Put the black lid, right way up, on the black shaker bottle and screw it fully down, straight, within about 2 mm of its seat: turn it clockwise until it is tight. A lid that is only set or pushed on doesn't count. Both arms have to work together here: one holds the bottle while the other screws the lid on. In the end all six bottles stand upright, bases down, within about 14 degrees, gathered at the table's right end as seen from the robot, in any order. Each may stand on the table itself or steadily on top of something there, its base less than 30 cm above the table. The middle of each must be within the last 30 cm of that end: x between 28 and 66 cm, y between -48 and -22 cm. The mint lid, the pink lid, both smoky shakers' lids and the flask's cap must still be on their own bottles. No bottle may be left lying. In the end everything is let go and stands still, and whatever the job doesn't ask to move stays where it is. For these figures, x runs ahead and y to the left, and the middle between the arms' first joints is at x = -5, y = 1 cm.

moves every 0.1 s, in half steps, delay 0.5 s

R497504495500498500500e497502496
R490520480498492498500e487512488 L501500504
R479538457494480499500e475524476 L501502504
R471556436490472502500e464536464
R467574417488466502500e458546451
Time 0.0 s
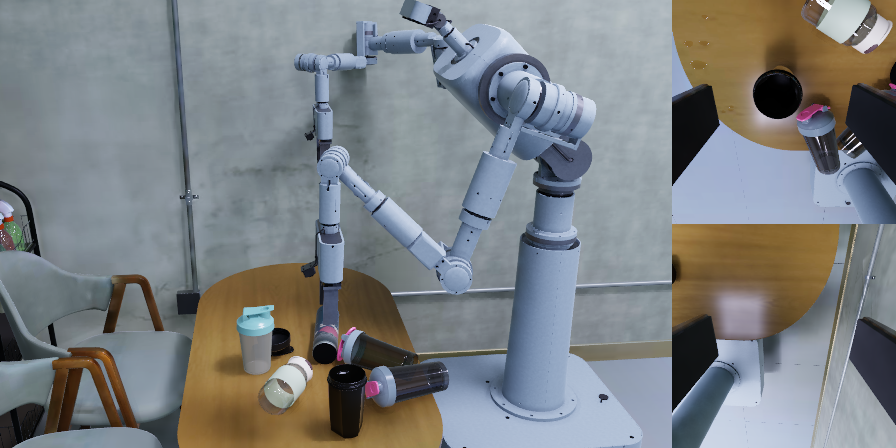C520 R493648793500600499487501599088e530574871 L497672587499600498491502600088e563651588

R469588398488460502500e451556438
R472598383489454504500e451566426
R480608369487450507500e457576417
R492616361485448507500e466582411
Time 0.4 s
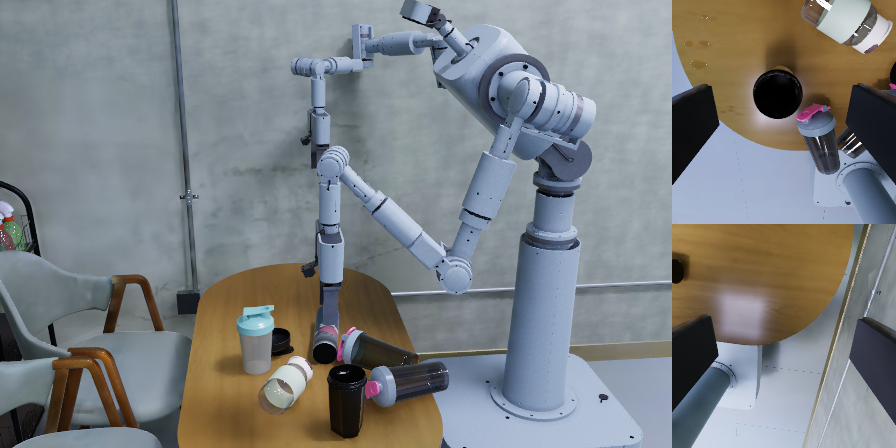C520 R489653786498600495476504597088e526577867 L497672587499600498491502600088e563651588

R505618354485446507500e473586405
R517616352486446511500e485586403
R531612351484448513500e495586403
R545602356484450513500e505580405
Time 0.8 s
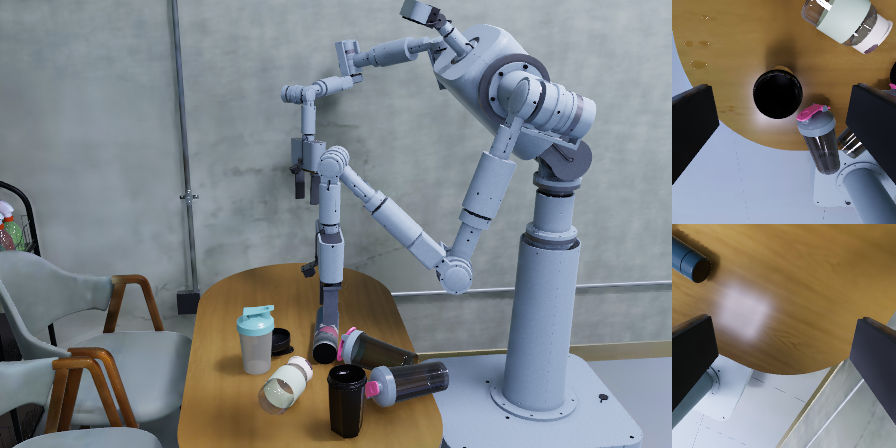C520 R480671762496599485445510583088e517589853 L497672587499600498491502600088e563651588

R552592365486452513500e512574408
R556580372488458513500e517566411
R556564391490464512500e519556423
R552550412492470510500e520544439
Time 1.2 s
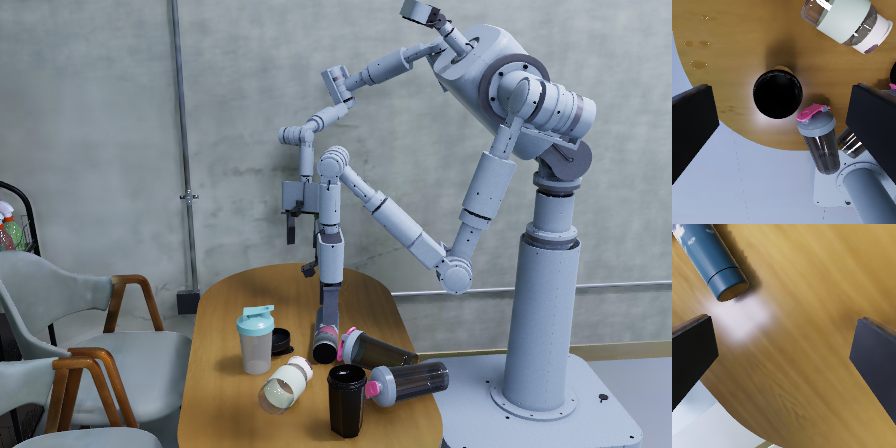C520 R480695730495596472415511552088e511607833 L497672587499600498491502600088e563651588

R540538437493480505500e518532456
R525522464496488503500e511518475
R514510489e504508491
R508506500
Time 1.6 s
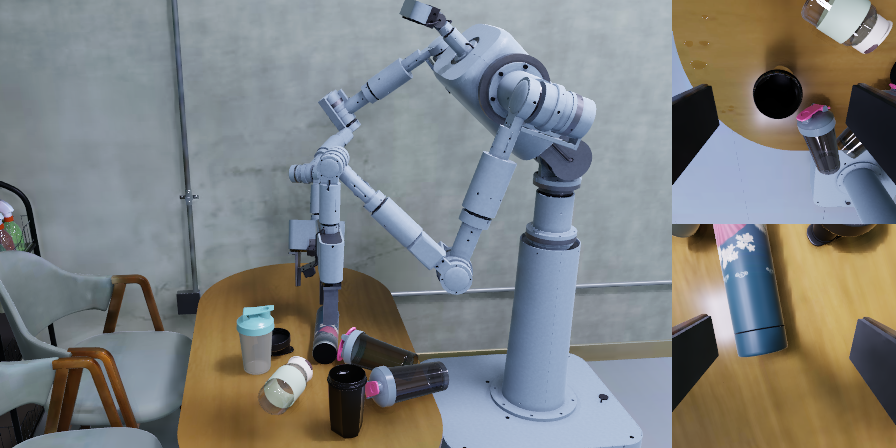C520 R488712702495592461402503518088e513621815 L497672587499600498491502600088e563651588

R505506503
R504506501
R504506501
R502504502
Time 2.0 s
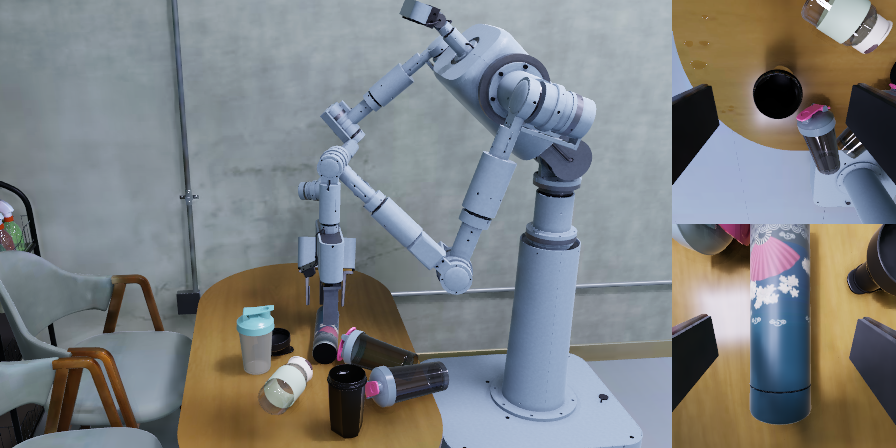C520 R495718690496590456400498504088e516627806 L497672587499600498491502600088e563651588

hold
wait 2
R502512500500498500493
R504524497500498500493
R505528497500498498500
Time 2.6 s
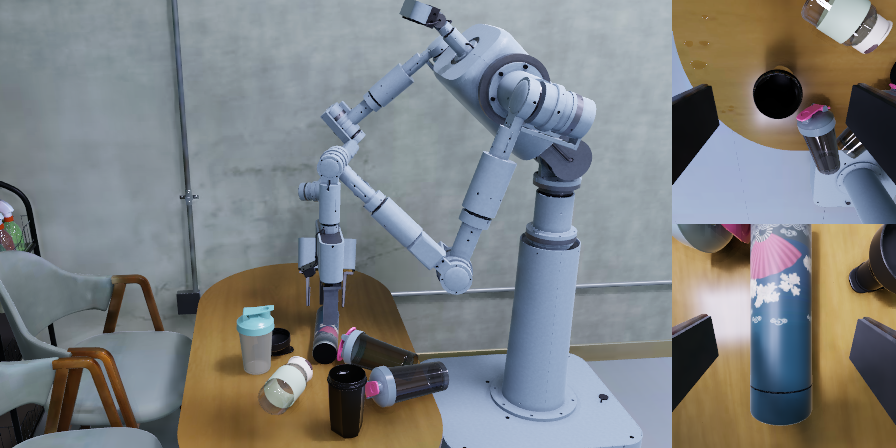C520 R495719690496590457400498504088e516627806 L497672587499600498491502600088e563651588

R505524497500496498500
R504524499
R502528500
R500528500
R500528500
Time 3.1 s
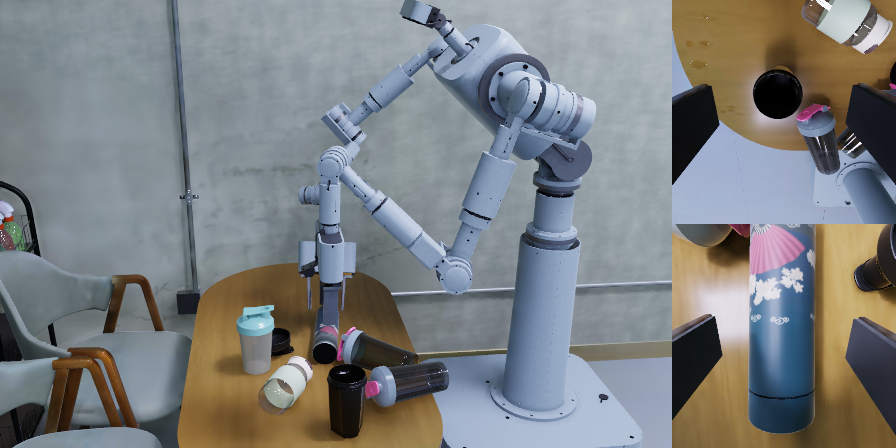C520 R495722690497590457400498503082e517628805 L497672587499600498491502600088e563651588

R502520500
R502520502
R500524500
R502528500
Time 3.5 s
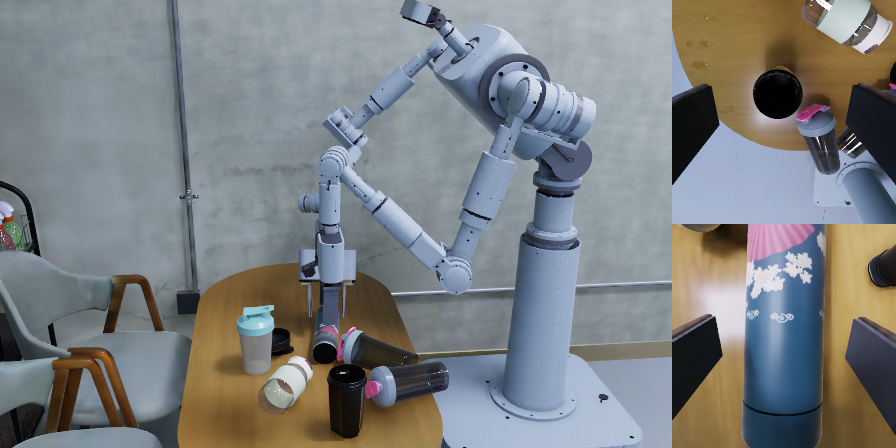C520 R496728689498590456400499502082e519631803 L497672587499600498491502600088e563651588

R502528500
R502520502
R500508500500500500460
R500502498500500500460
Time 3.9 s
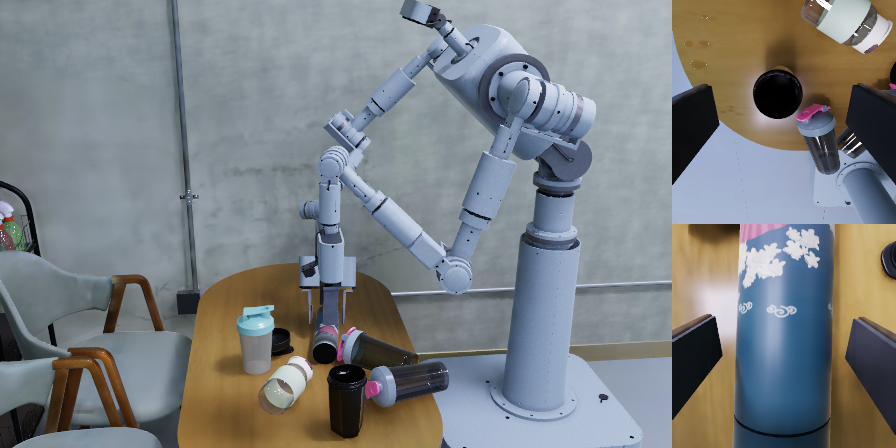C520 R496733690498590457400499501082e521632802 L497672587499600498491502600088e563651588

R500500500500500500460
R500500500500500500460
R500500500500500500460
R500454500
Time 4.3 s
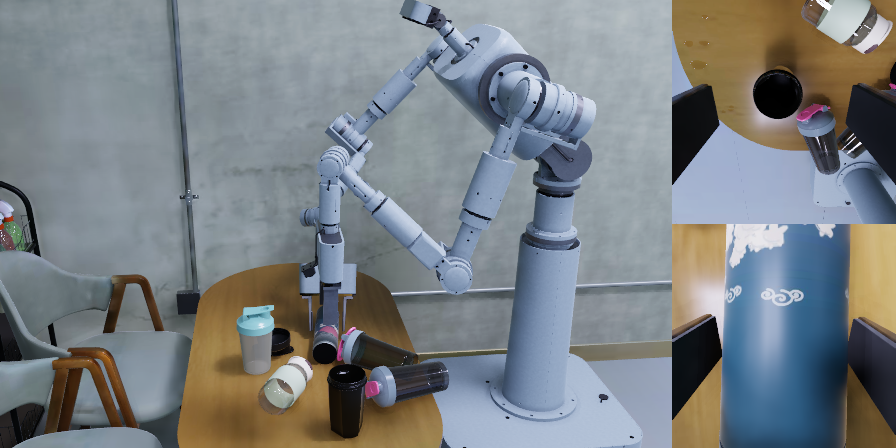C520 R496738690498590457400499501074e522634800 L497672587499600498491502600088e563651588

R500406500
R496390499
R496390499
R498392498
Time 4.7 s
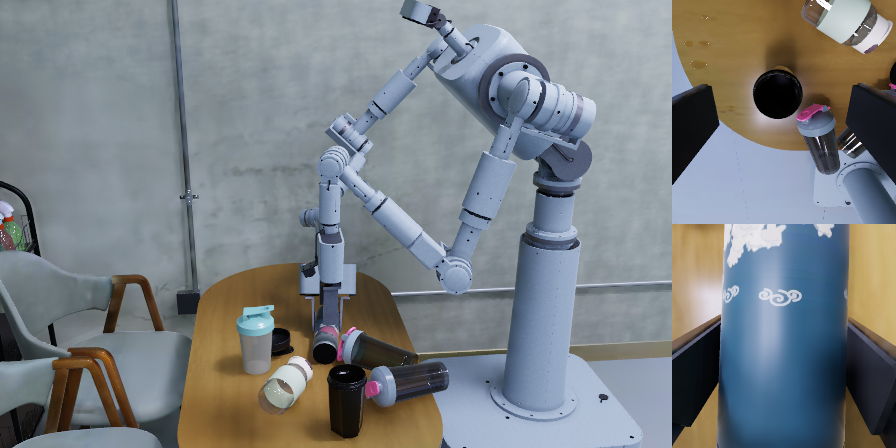C520 R496738689498590457400499501065e522634801 L497672587499600498491502600088e563651588

R496392501
R496438499
R496486499
hold
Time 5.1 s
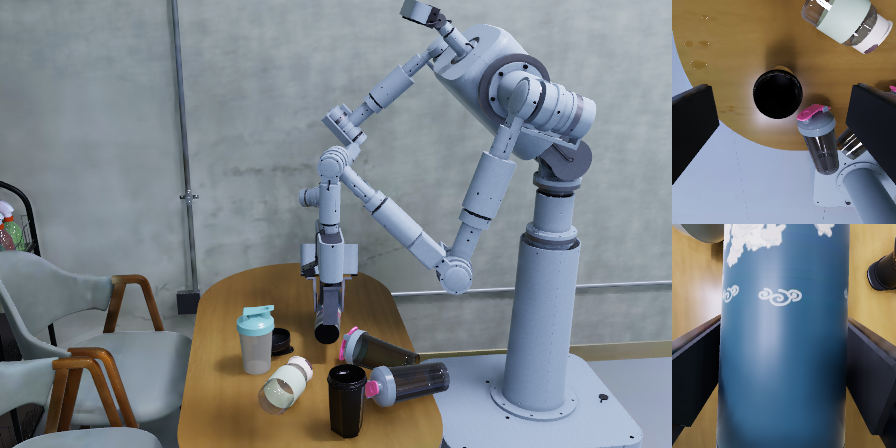C520 R497720690499590457400500501065e517628805 L497672587499600498491502600088e563651588

hold
hold
R497508517507496505490e496494501
R490528563526480515490e486476501
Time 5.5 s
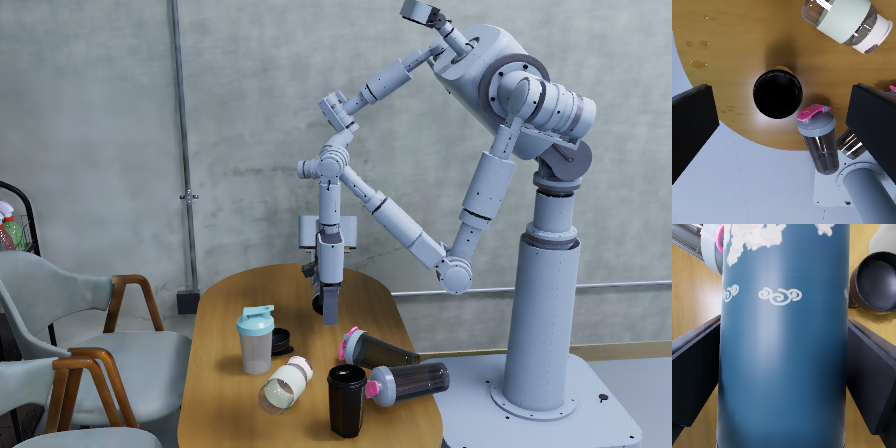C520 R496703689498590456400499501065e511620808 L497672587499600498491502600088e563651588

R471542622546464527490e471456500
R442538677566454536490e463436499
R409516718580450541490e459422498
R381476732586452542490e461416500
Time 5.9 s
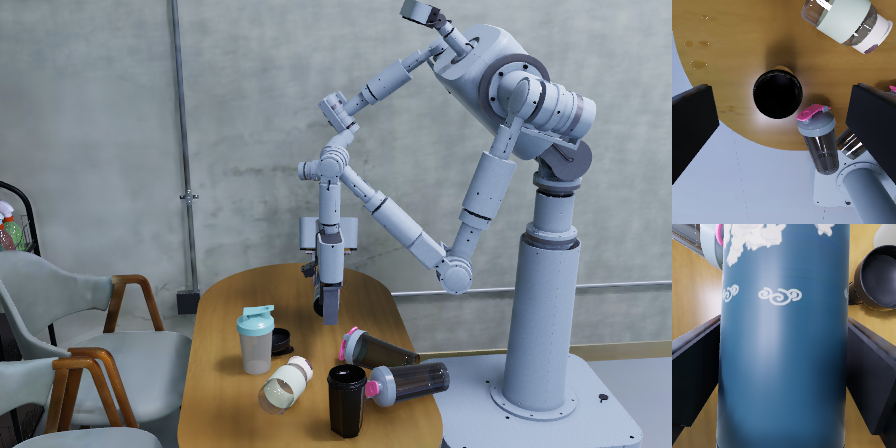C520 R497704691498591458400498501065e511620808 L497672587499600498491502600088e563651588

R364432725586458542490e465414499
R375406690577468536490e471420500
R397402647561478529490e480434500
R441434581534488518490e488460502
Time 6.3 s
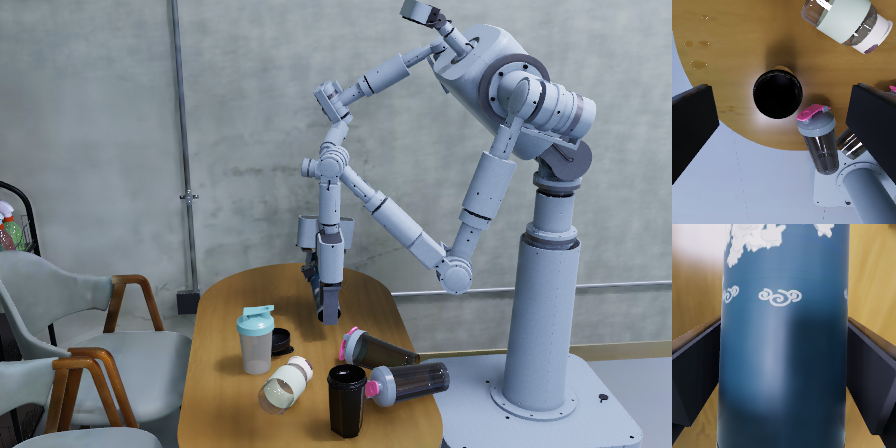C520 R488711722484599495407484468065e506610808 L497672587499600498491502600088e563651588

R479474529514496507490e496486501
R495494503
R500500500
hold
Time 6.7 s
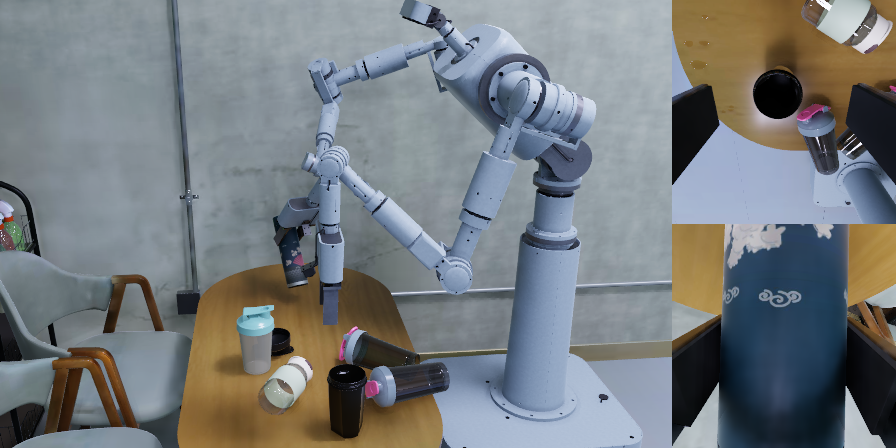C520 R462697767453578542425490435065e499594808 L497672587499600498491502600088e563651588

hold
R490510510505500503490e501508496
R466534535516496509490e505528483
R444552558528492517490e510550469
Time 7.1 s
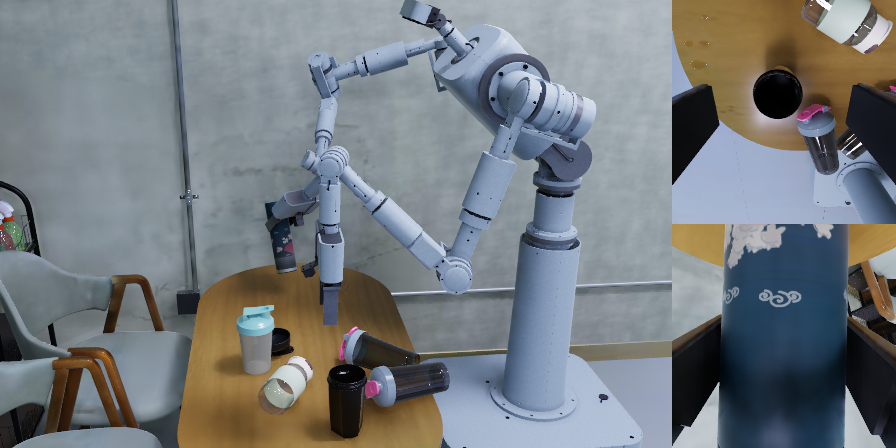C520 R457691773447570548428493431065e498590808 L497672587499600498491502600088e563651588

R438550566535490522490e516560460
R443536552533488520490e517554462
R464522532521490514490e513536475
R490508510507496505490e504514491
hold
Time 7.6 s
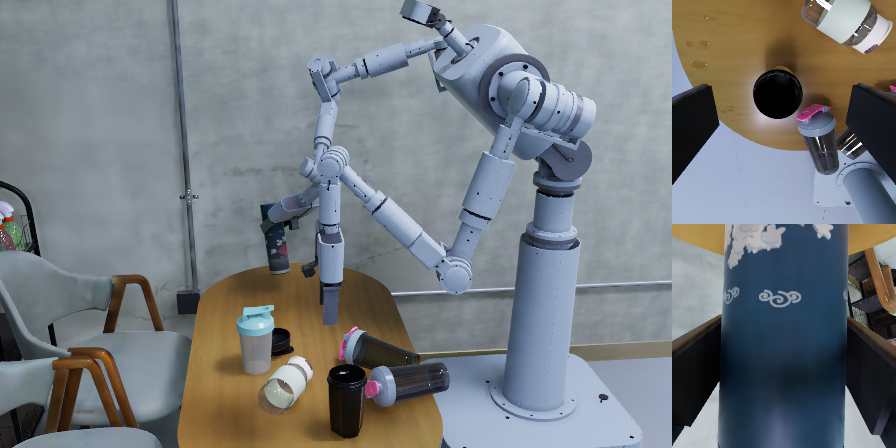C520 R450695778442562553429494429065e498593805 L497672587499600498491502600088e563651588

hold
hold
hold
R500512502
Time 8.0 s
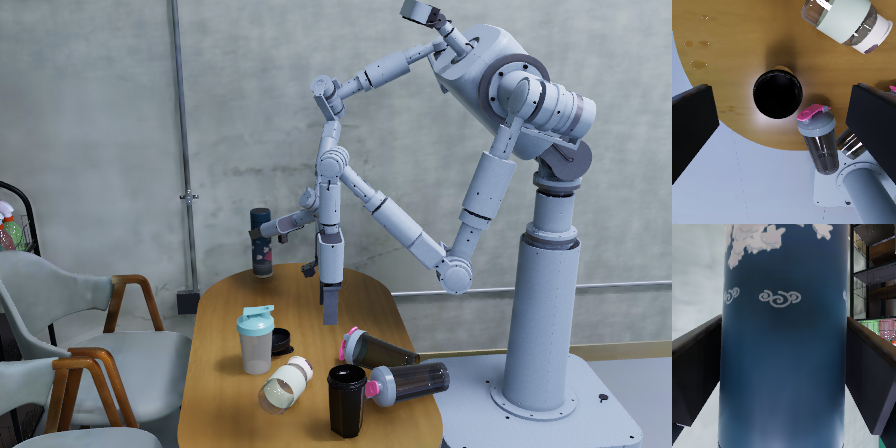C520 R441702788432544558435501424065e501603799 L497672587499600498491502600088e563651588

R498524502
R500528502
R502526500
R502512500502500500524
R502504500502500500524
R500502500500500500517
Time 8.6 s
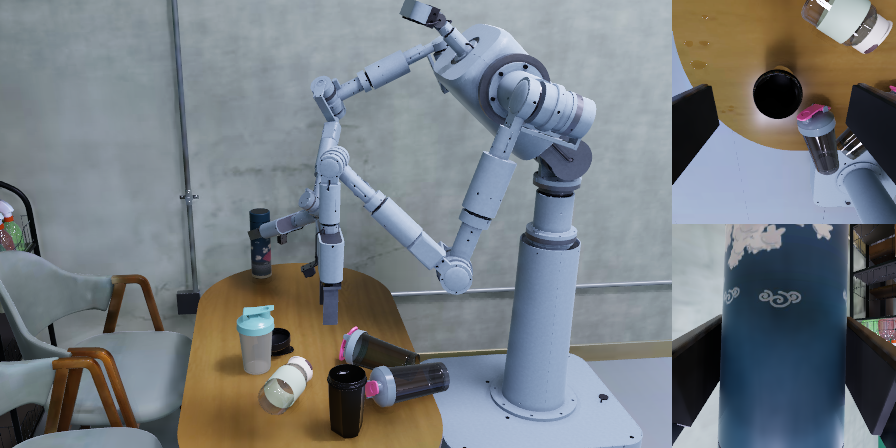C520 R440703788432544558435500424065e501604799 L497672587499600498491502600088e563651588

hold
hold
hold
R521472482
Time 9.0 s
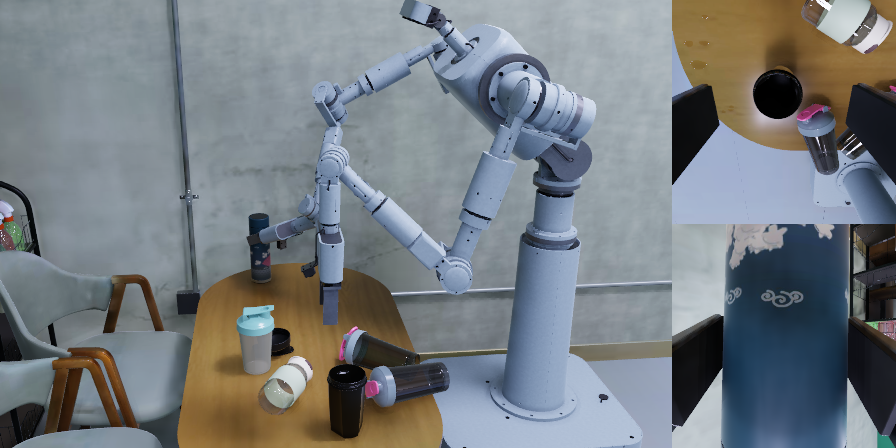C520 R440706788431543559435500424080e503607797 L497672587499600498491502600088e563651588

R542444463
R546438456
R542436457
R544438456
R544436456
R525464473
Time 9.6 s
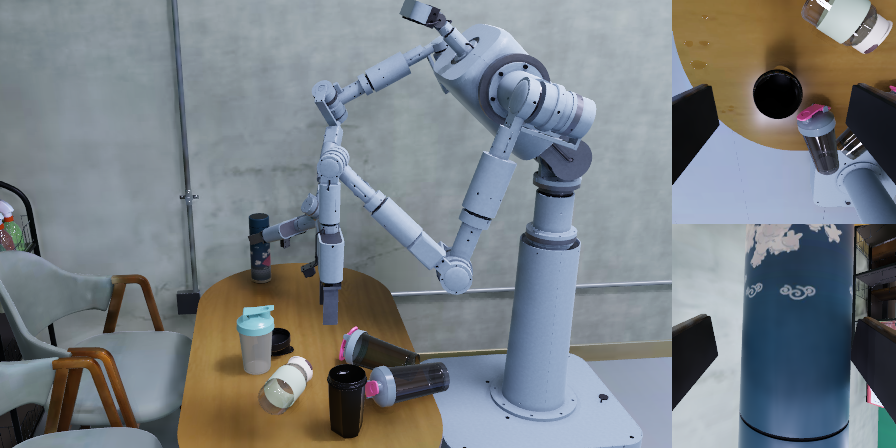C520 R444703786432543559435501424088e502605797 L497672587499600498491502600088e563651588

R505492493
hold
hold
hold
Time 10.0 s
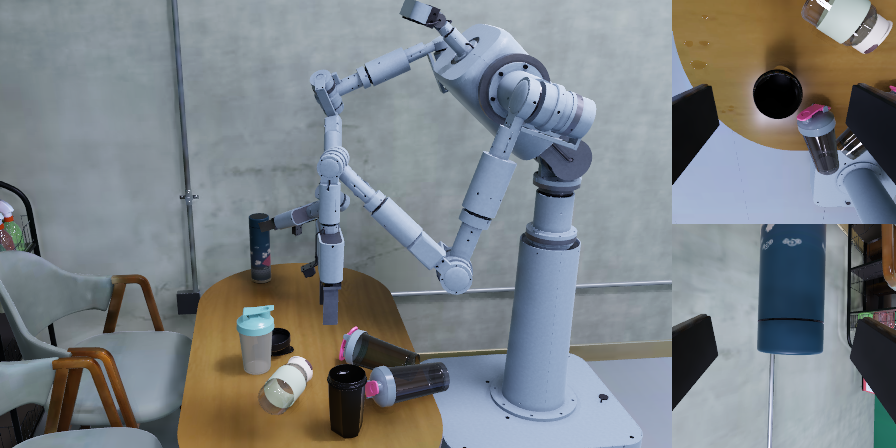C520 R454689777432543559435501424088e500599795 L497672587499600498491502600088e563651588

hold
R498506490500498498500e502504498
R496522468497492495500e505512493
R495544436493484487500e510524488
R495560405492476479500e513534485
R496570378491468477500e518542480
R500574357489462478500e524550475
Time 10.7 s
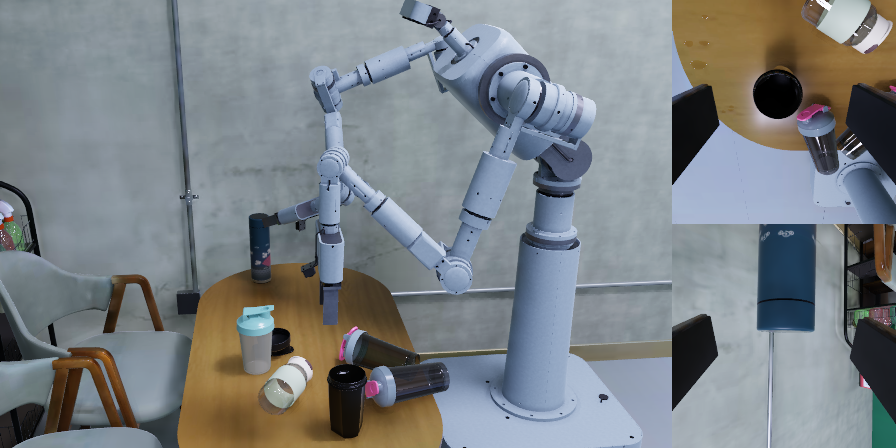C520 R455686774431543558436501424088e499598793 L497672587499600498491502600088e563651588

R502574338489456476500e529554474
R508568327489452478500e533558471
R512558326491450484500e538558468
R518550325491446487500e540558467
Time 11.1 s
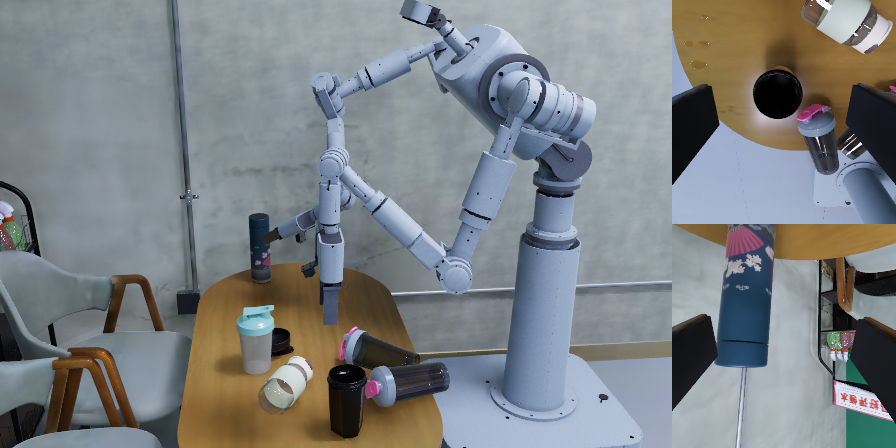C520 R454696758429554545448504415088e501603791 L497672587499600498491502600088e563651588

R521540333492446491500e545556469
R522530345495450497500e547552468
R525522362496452501500e547548468
R528516376496456503500e544542473
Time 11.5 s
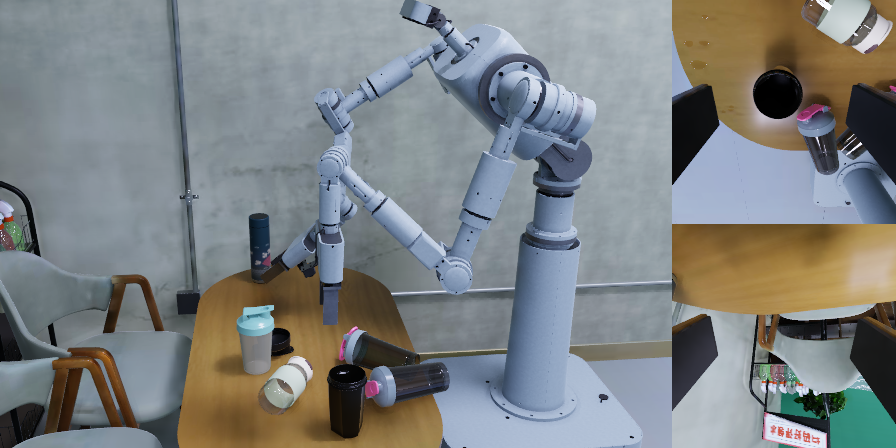C520 R454711721428568515482503402088e508614785 L497672587499600498491502600088e563651588

R526512397497462507500e542536473
R522510418500468508500e536530478
R522506434499472506500e531524484
R518506456499480504500e522518489
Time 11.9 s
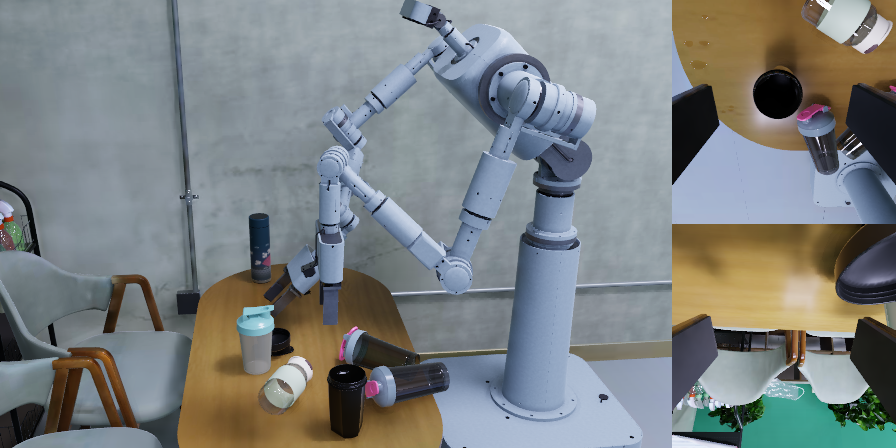C520 R458718685432571482524499403088e517626778 L497672587499600498491502600088e563651588

R510504478500490502500e513510491
R502502491e505504495
hold
hold
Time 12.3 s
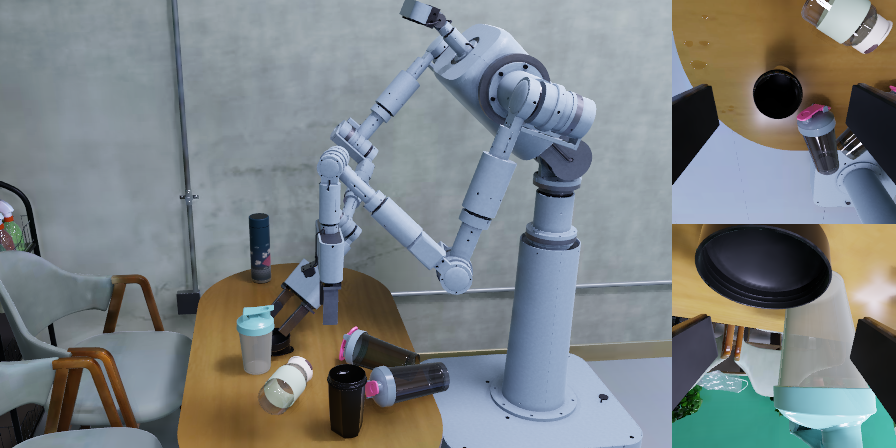C520 R463720663436567462551500414088e525633773 L497672587499600498491502600088e563651588

hold
hold
R494502491
R484504483
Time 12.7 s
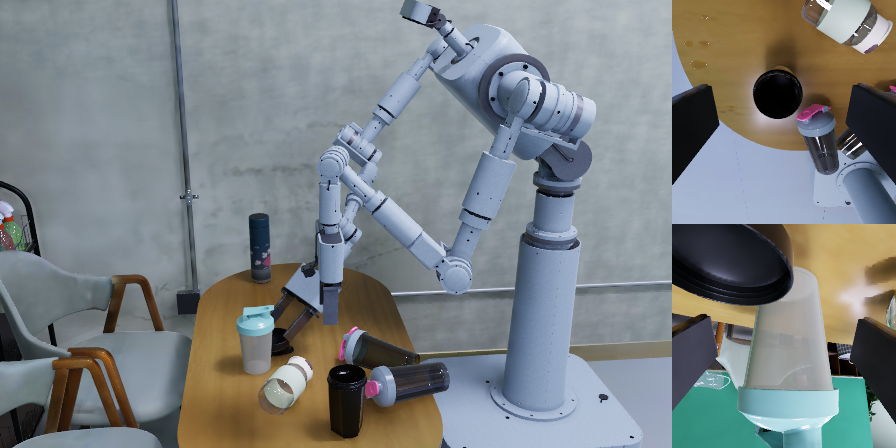C520 R464721659438566458557500418088e528635771 L497672587499600498491502600088e563651588

R482504481
R482502481
R480504482
R478504484e514498469
R477506486e514496469
R476504484
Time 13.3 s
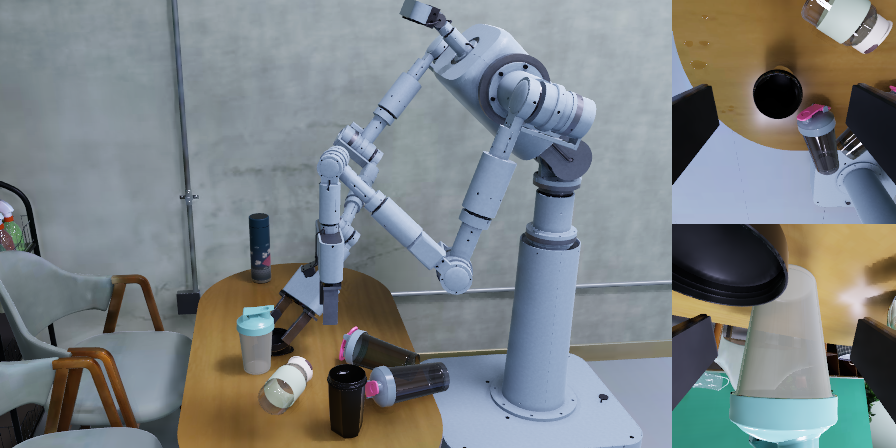C520 R463722657438566458557501418088e528634768 L497672587499600498491502600088e563651588

R484504489
R484502489
R479504486
R479506486
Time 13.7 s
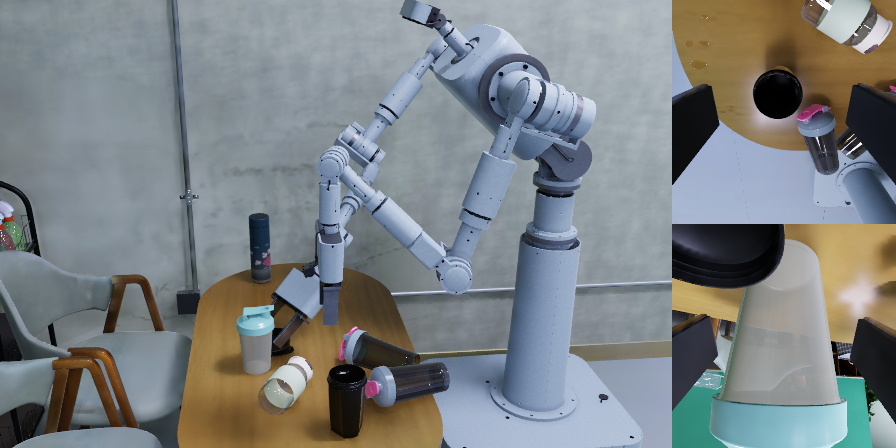C520 R457722653438566458557501418088e530633762 L497672587499600498491502600088e563651588

R478504484
R483502487
R495500493500502502460e517504484
R500500498498502500460
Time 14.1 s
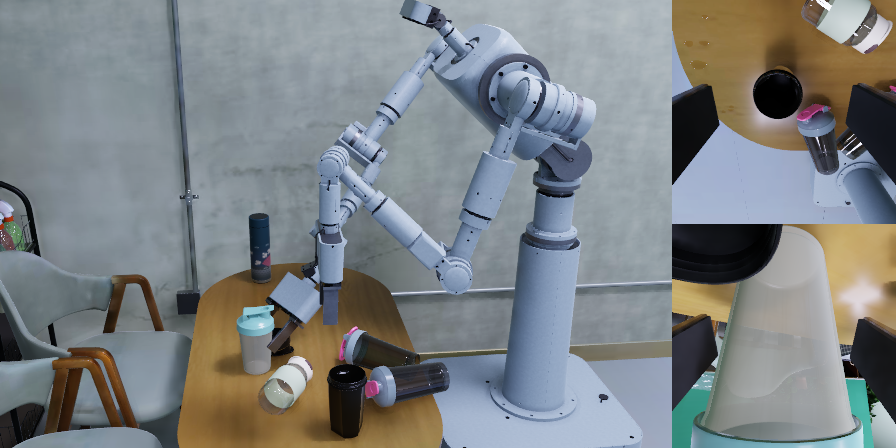C520 R454724650438566458557500418088e531630755 L497672587499600498491502600088e563651588

R504504501500500498460
R500502502500500500460
R500500500500500500460
R500454502
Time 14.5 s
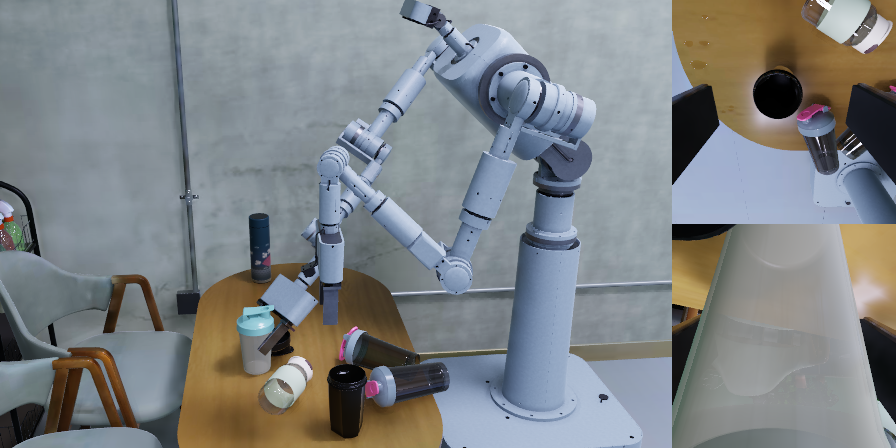C520 R449724647437565458557502418086e533625746 L497672587499600498491502600088e563651588

R500408500
R500400508
R497394505
R498392500
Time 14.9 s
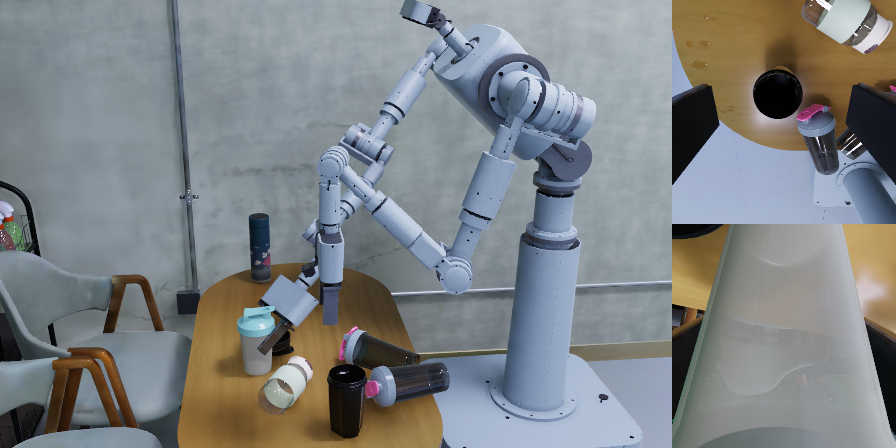C520 R449724646437565457557501418082e534627747 L497672587499600498491502600088e563651588

R498390498e457474531
R496438501e473480516
R496482499
hold
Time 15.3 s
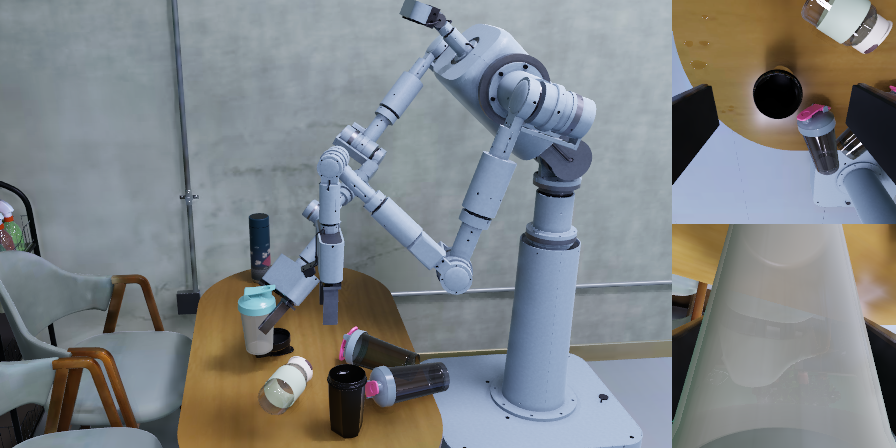C520 R450707648438567459556501417082e529631759 L497672587499600498491502600088e563651588

hold
hold
R492510520500506498490e504508507
R473538579499524494490e510524529
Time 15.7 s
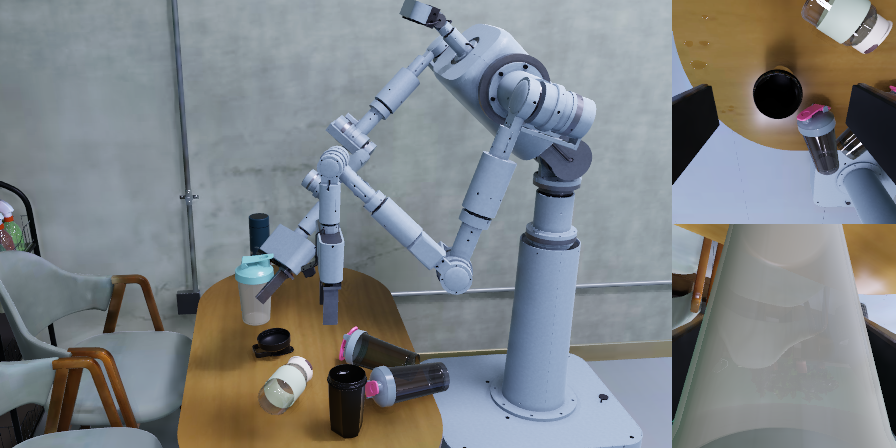C520 R450689647437566458556501417082e523627765 L497672587499600498491502600088e563651588

R453570654500546490490e518542558
R444592719502562487490e528556578
R447602774502576491490e539562594
R464592799504580497490e547560601
R484576807505576503490e551552604
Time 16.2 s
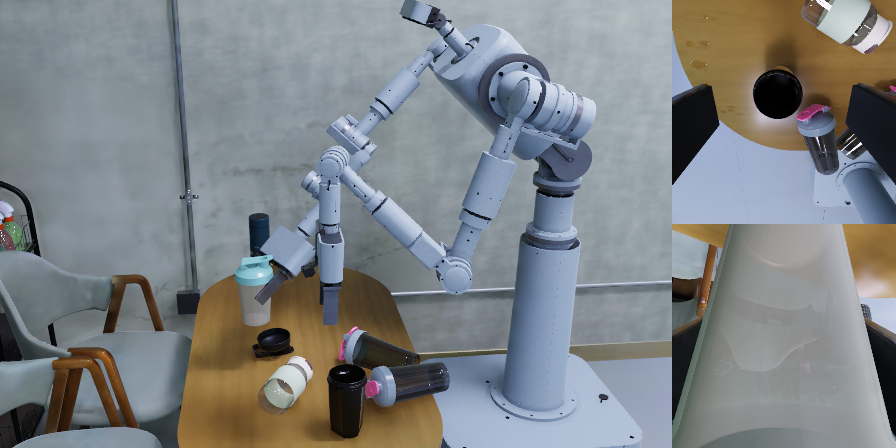C520 R448691652436566461552500415082e524629767 L497672587499600498491502600088e563651588

R499550780506568509490e549542594
R508530725508554509490e540528569
R510514633503532505490e527516542
R506506548500510502490e510506518
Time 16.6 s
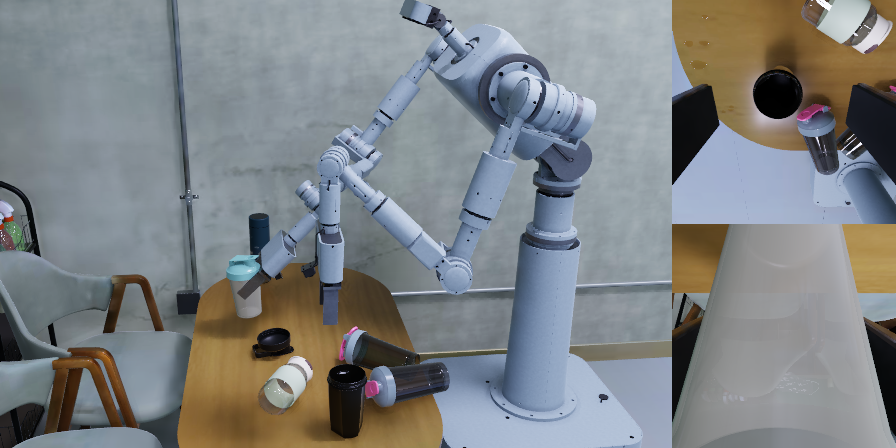C520 R437710702430571496504498400082e530640783 L497672587499600498491502600088e563651588

R504502507
hold
hold
hold
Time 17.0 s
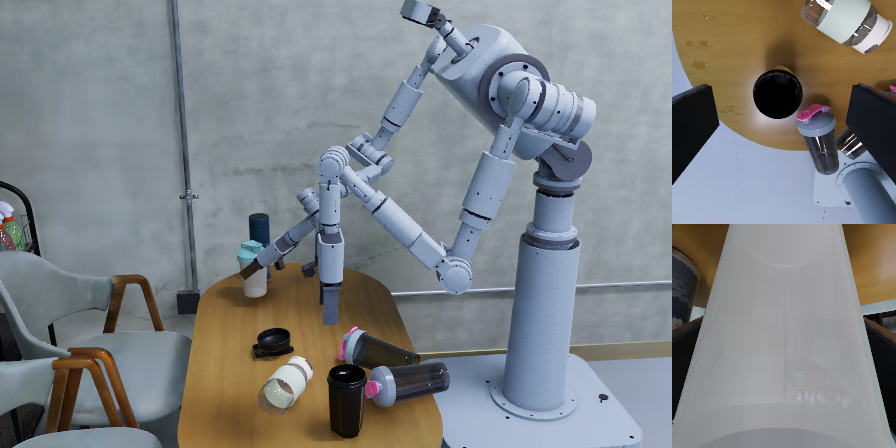C520 R437720755432567531459501409082e539648800 L497672587499600498491502600088e563651588

R500502500
R500504500
R500504500
R498504500
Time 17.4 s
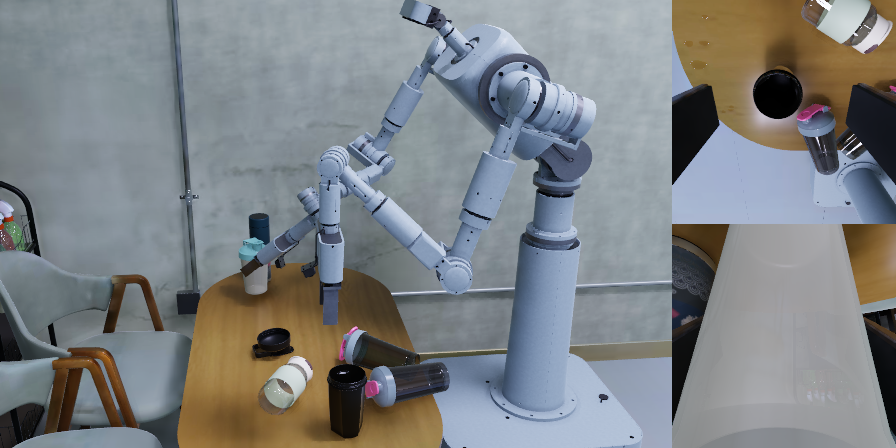C520 R437720758432566532457500410082e540649802 L497672587499600498491502600088e563651588

R500506500
R500506500
R500504500
R500504500
R500504500
R500506500
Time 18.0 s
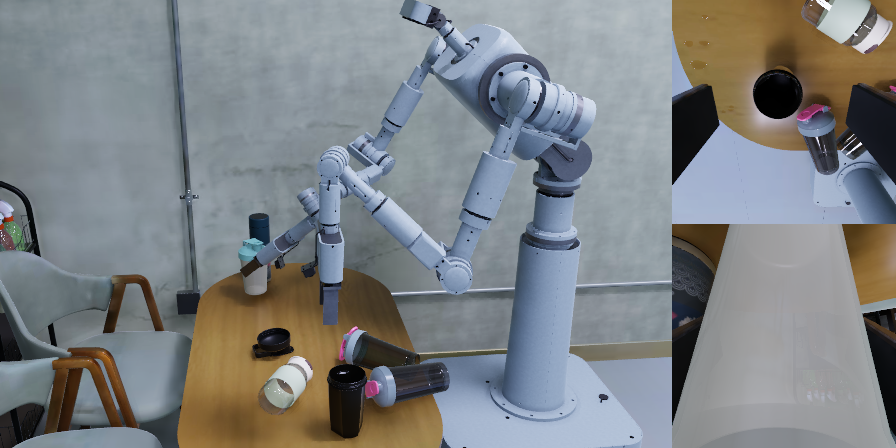C520 R437720758432566532457500410082e540649802 L497672587499600498491502600088e563651588

R500506500
R500504500
R500504500
R500506500
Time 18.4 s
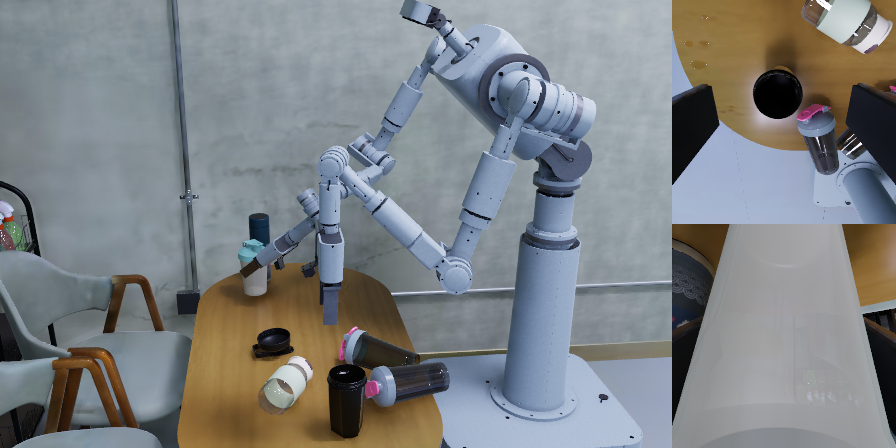C520 R437721758432566532457500410082e540649801 L497672587499600498491502600088e563651588

R502506498
R502504500
R500504500
R500506500
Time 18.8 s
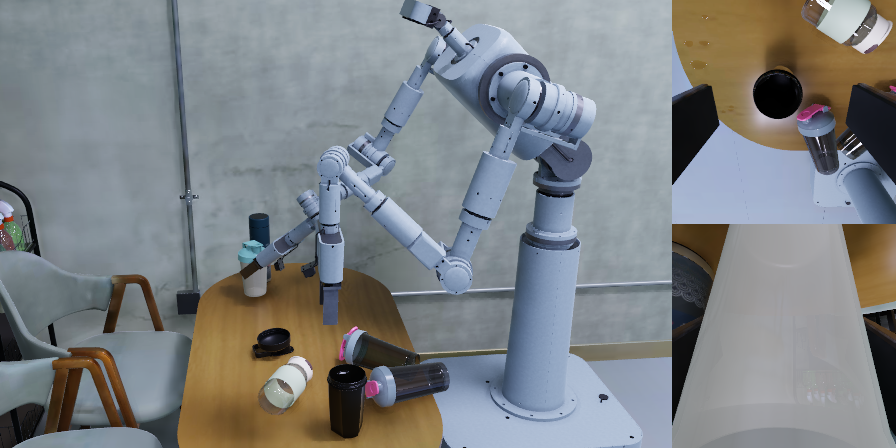C520 R436722758432566532457500410082e540649801 L497672587499600498491502600088e563651588

R500506500
R500504500
R500504500
R500506500
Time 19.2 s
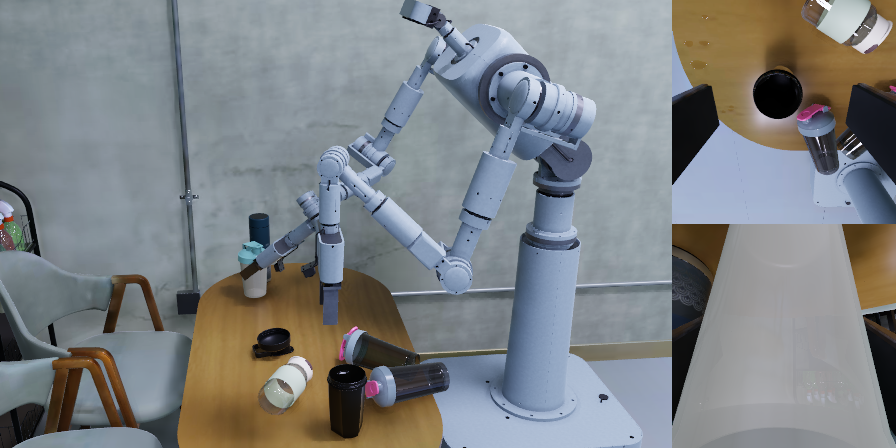C520 R436723758432566532457500410082e540649801 L497672587499600498491502600088e563651588

R500506500
R500506500
R500500500
R500500500
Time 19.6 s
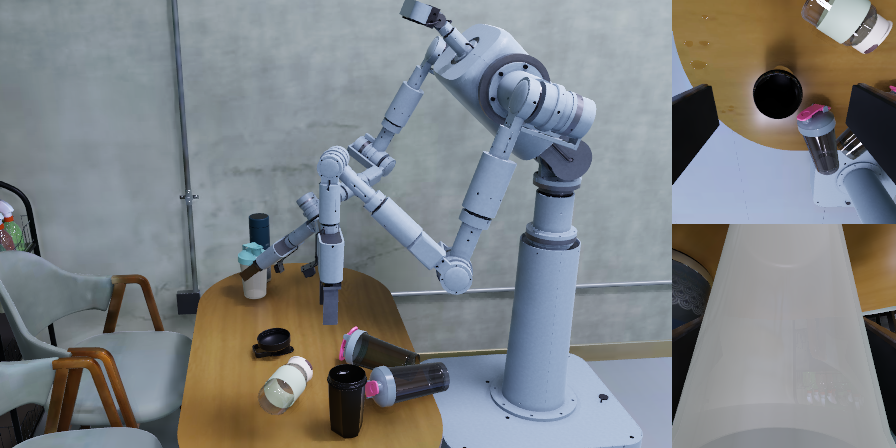C520 R436724758432566532457500410082e541649800 L497672587499600498491502600088e563651588

hold
hold
R500502500500500500514
R500502500500500500507
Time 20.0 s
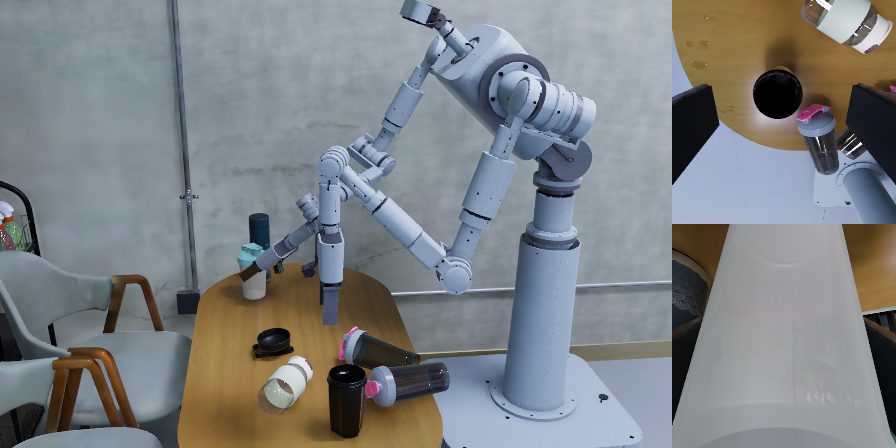C520 R436724758432566532457500410082e541649800 L497672587499600498491502600088e563651588

hold
hold
hold
hold
hold
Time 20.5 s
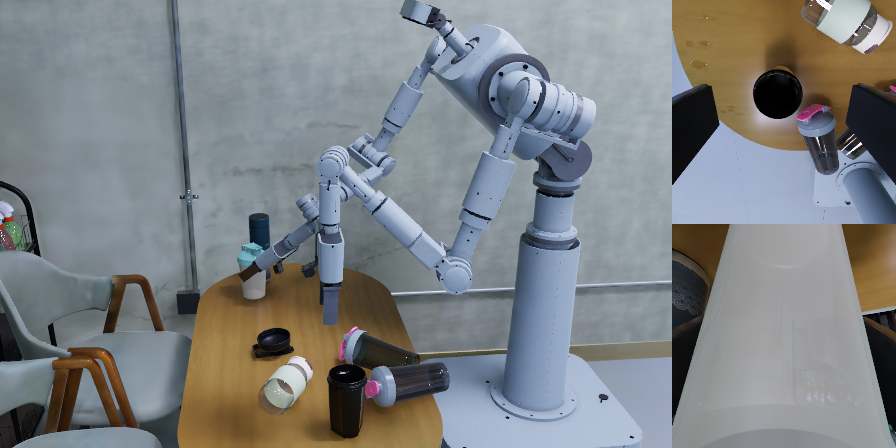C520 R436724758432566532457500410088e540649800 L497672587499600498491502600088e563651588

R526472489
R550444476
R557436468
R554436467
R555436469
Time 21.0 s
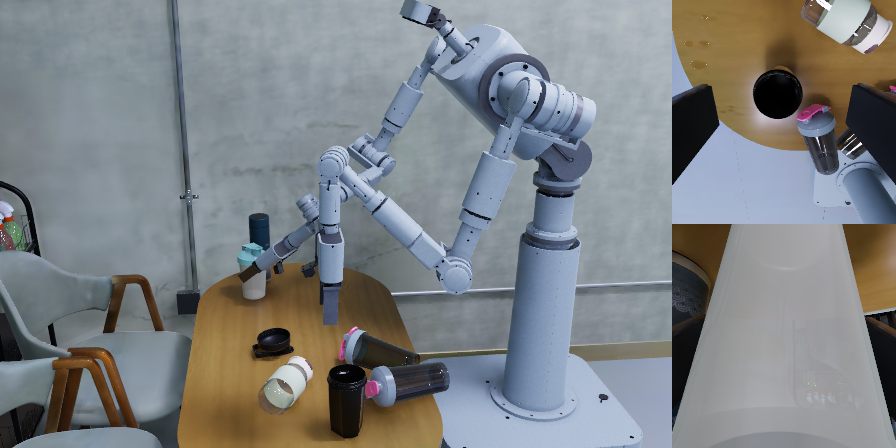C520 R436725758432566532457500410089e541649800 L497672587499600498491502600088e563651588

R555436471
R531430482
R507424493
R498424500
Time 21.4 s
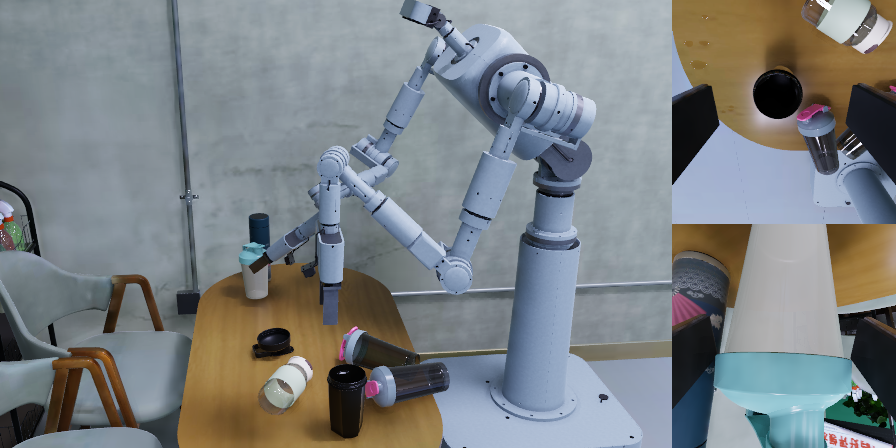C520 R446714754432566533456500410089e544651802 L497672587499600498491502600088e563651588

R496422499
R498422498
R498422498
R498456498
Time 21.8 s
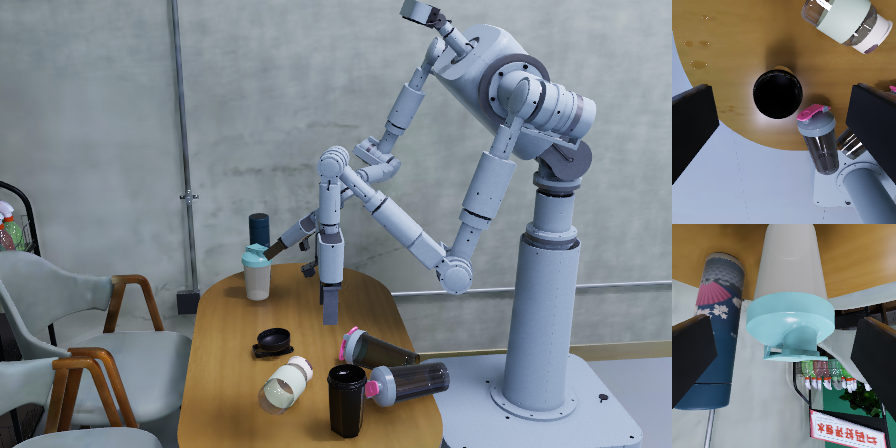C520 R456700749433566532457500410089e545651803 L497672587499600498491502600088e563651588

R498488498
hold
hold
R512520467495496495500e502502489
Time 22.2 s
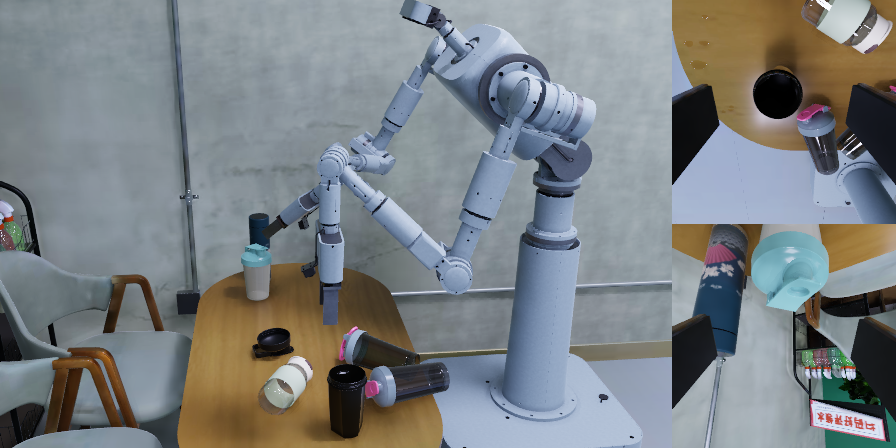C520 R456683749433566532457500410089e540649804 L497672587499600498491502600088e563651588

R548572382479486486500e510508457
R605624283460478473500e519512423
R671646215449478459500e527510393
R614580326470488473500e516504429
R648566321467490470500e522500428
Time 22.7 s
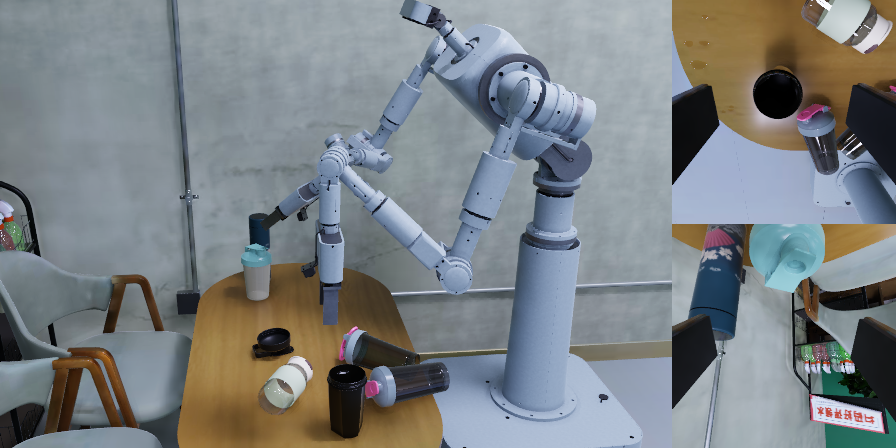C520 R456680748432567531457499410089e539648802 L497672587499600498491502600088e563651588

R731584248449492451500e532496398
R658546344471494467500e523496432
R642524376478498470500e520492439
R672522353472502463500e527488429
